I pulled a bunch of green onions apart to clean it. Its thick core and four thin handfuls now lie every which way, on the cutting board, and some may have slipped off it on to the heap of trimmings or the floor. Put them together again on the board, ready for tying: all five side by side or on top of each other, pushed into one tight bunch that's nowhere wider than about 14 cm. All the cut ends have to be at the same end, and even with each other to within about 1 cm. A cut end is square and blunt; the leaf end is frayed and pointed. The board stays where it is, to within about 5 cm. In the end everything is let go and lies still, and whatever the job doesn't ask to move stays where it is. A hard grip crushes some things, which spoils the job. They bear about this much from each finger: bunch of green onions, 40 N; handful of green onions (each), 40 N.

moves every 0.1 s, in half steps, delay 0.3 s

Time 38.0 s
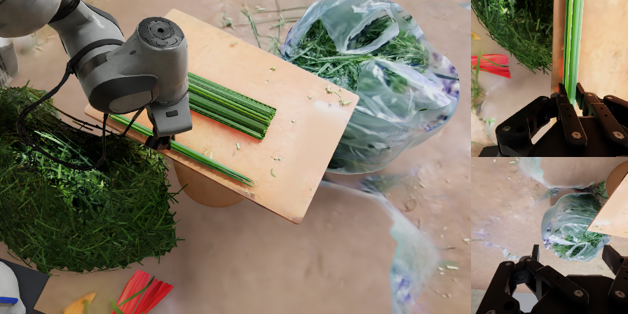C563 R626618304515588546404502528087e567574165 L485713365500600499545501589017e421561323

L511400503499476501490
L514394505499460501490
L523422508499444501490
L526450508500432500490
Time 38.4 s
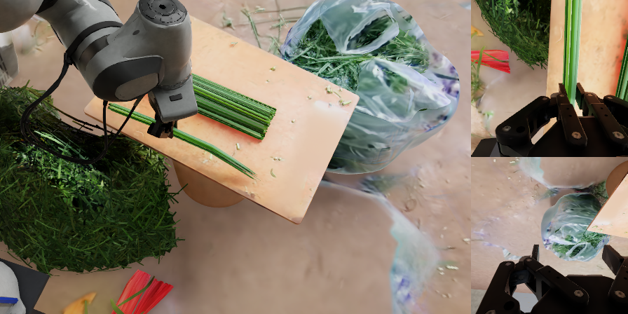C563 R626618304515588546404502528087e567574165 L487699366500600500539500592017e419556313

L524480509500428500490
L524484512500428500490
L524484512499428501490
L524488512499428501490
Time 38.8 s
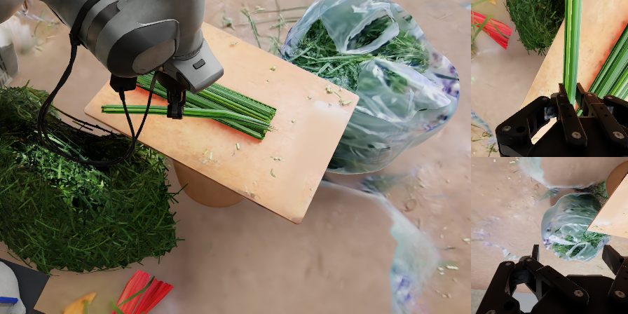C563 R626618304515588546404502528087e567574165 L491685368500600500495500600017e419552303

L524492512499428501490
L524494512501428501490
L523494514501428501490
L521496512501428501490
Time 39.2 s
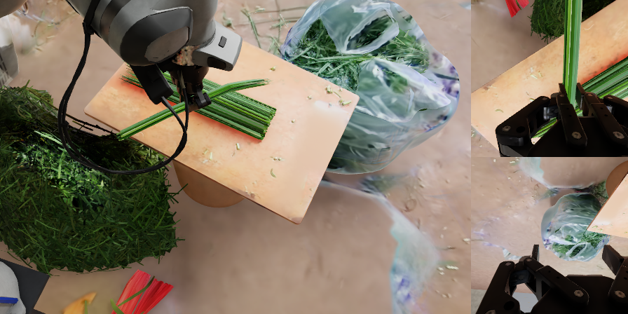C563 R626618304515588546404502528087e567574165 L497681370501600499439501579017e420553305

L520498514500428503490
L523498514500428503490
L524498512501428501490
L523498514501428501490
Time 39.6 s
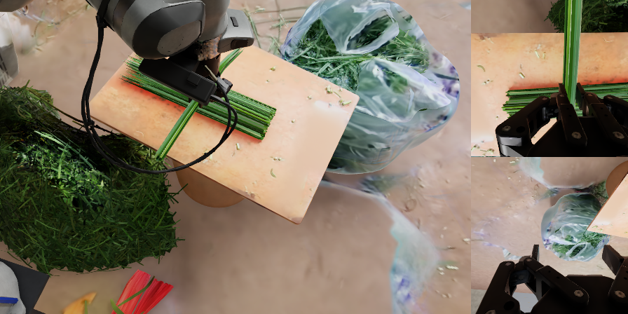C563 R626618304515588546404502528087e567574165 L501680372501600499409501542017e422554307

L521498512501430501490
L523498514500428503490
L523498514500428503490
L523496514501428501490
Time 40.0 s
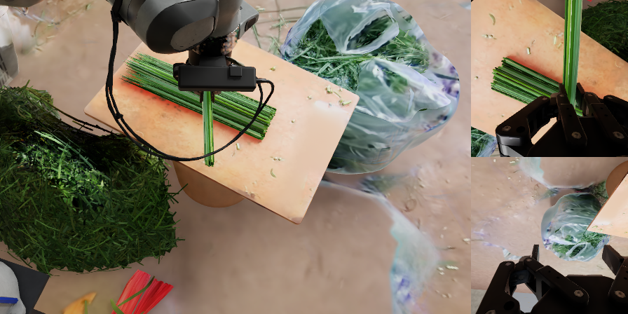C563 R626618304515588546404502528087e567574165 L506680374501600499401501488017e424555310

L523496514501430501490
L520498514501430501490
L520500511500440503490
L516500510501450501490
